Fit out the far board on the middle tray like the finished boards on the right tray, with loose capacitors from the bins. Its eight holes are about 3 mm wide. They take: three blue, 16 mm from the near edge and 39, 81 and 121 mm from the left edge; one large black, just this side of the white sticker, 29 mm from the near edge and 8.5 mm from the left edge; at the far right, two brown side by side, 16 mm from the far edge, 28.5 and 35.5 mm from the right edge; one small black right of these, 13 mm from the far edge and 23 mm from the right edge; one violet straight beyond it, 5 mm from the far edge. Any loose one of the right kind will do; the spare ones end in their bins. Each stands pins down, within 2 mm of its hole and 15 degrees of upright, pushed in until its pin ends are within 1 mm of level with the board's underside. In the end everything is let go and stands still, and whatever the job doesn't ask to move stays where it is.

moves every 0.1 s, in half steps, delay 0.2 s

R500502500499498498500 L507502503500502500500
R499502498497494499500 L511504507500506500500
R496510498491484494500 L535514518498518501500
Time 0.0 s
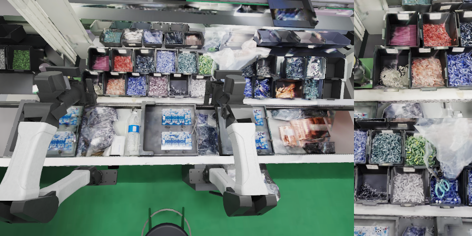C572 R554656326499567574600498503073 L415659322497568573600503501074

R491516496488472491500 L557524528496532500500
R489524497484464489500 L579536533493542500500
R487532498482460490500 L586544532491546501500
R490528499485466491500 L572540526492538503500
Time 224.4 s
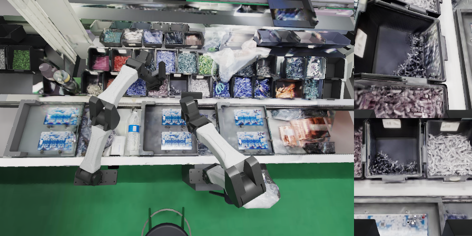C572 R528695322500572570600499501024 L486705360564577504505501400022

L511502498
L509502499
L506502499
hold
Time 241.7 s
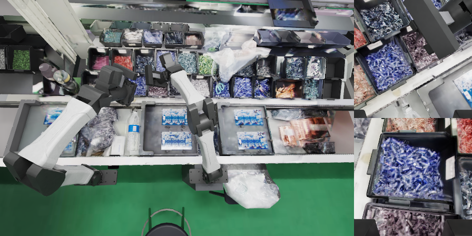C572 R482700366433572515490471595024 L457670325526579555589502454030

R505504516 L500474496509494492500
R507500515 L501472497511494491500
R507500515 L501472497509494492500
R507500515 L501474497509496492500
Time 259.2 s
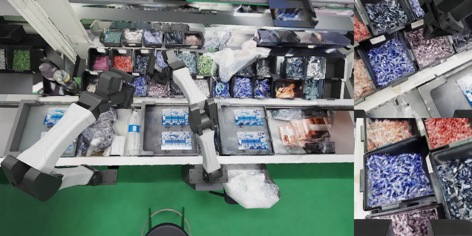C572 R483694366430570518515490598009 L456672324525577558591501459030

R533402501501512502500
R531420504503512501500
R535412500504514502500 L501496502500500500488
R540410489503514501500 L503494505500500500488
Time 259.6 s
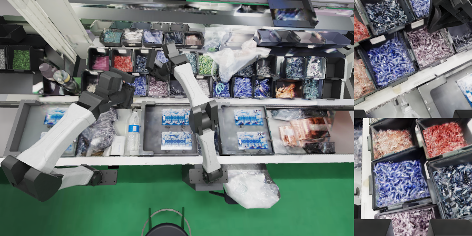C572 R485684365431570518516492598009 L456672324525577558591501459030

R547396480500516500500 L505490509
R540400492507514503500 L505488511
R548396489511516503500 L515476528501496502500
R559404478506520501500 L524462546504494502500
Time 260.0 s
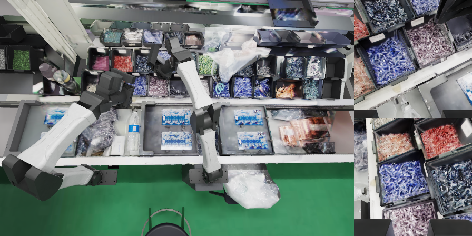C572 R489676363432571517520495598009 L455673324525579557591501459019

R571408466500522500500 L532450563506490501500
R560436472499520498500 L522454547507492500500
R563452465496522498500 L527472554508488502500
R570466454493524497500 L531488561507486503500
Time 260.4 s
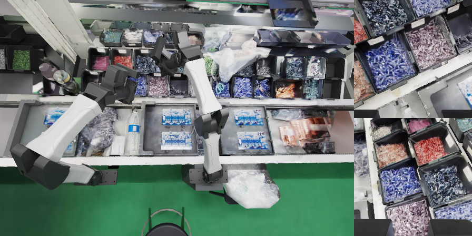C572 R494662361431568525525491596009 L458672328522581554592501460018

R581462448492528498500 L540500576506484506500
R567460461496524498500 L528498556505486504500
R565458457499524498500 L528502556505484504500
R565468446497524499500 L531506561508484505500
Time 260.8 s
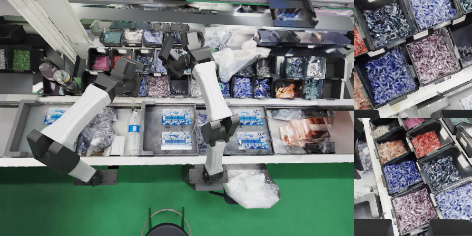C572 R503657355434569528533493594009 L463674337517582554593504464018

R575474435493528500500 L542516575508482505500
R564476451494524499500 L532514555506486506500
R563478449496524500500 L529520550506486506500
R563488438494526499500 L530520552508486505500
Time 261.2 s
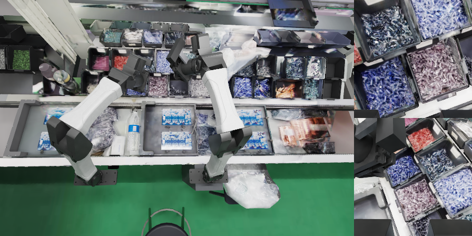C572 R511652347436569534542494591009 L468680345511583554595507470018

R570492426492530498500 L538528561509484504500
R557490444494524499500 L529522548509486504500
R553496446497524499500 L527532540508488505500
R554512439496526500500 L528536541511488503500
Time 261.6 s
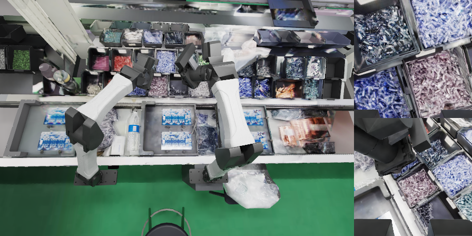C572 R519649339439569539550496586009 L472687352505584554596510475018

R562522426491528501500 L533544550513488502500
R549514446493524500500 L524530535508490502500
R540532459494522499500 L520524528506492501500
R535562462494520499500 L520514528509492499500
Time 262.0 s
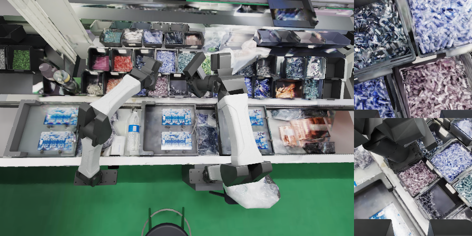C572 R526649330442569544558497581009 L475697356500584555597513479018

R538580455490520499500 L520524528509492499500
R537584458490520499500 L519526526509494499500
R532580461493518500500 L519526526506496499500
R530578460493516500500 L518526524504496495500
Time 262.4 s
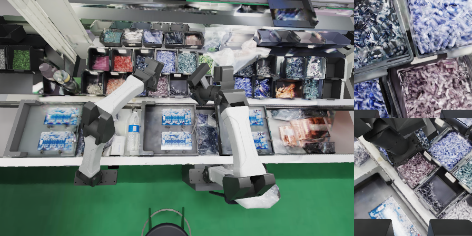C572 R529657326445568548563497578009 L476699356497583555597516481018

R527568464492516498500 L518526524504496495500
R525556468492514498500 L519526523503498493500
R523548472494514499500 L519526523503498493500
R523542472494512499500 L521526522503498493500
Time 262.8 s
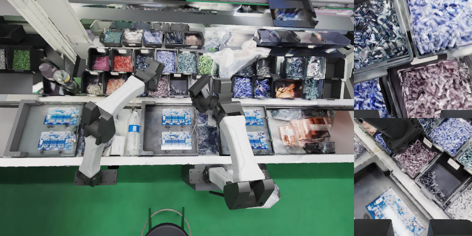C572 R532668322446569549566498575009 L476699356496583556597518482018

R521538473494512499500 L521526522503498493500
R519534477494512499500 L521526522503498493500
R518530480496510498500 L521526522503498493500
R520530478496510498500 L519526523503498493500
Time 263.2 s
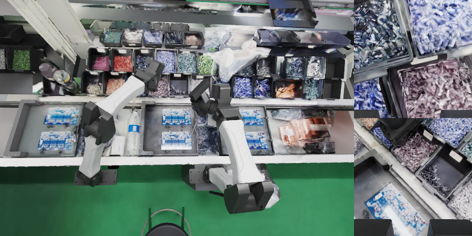C572 R533673319447569550568498574009 L476699356496583556597518482018

R518526480496510498500 L519526523503498493500
R518526480494510499500 L521526522503498493500
R519526481494510499500 L521526522503498493500
R517522482494510499500 L521526522503498493500
